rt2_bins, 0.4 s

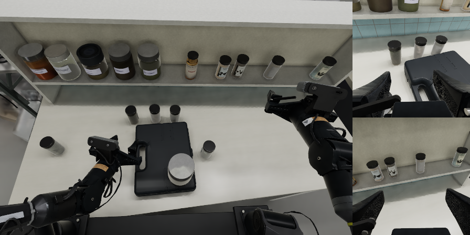R 301 -368 306, 89 -20 -40, -22 -97 -2, 99. L 258 120 138, 85 -27 -46, -26 -96 8, 69. Camera 14 -21 694, 51 -5 -86, -5 -100 3

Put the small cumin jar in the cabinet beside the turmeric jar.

0 128 128 128 128 128 128 0 111 148 119 134 129 139 77
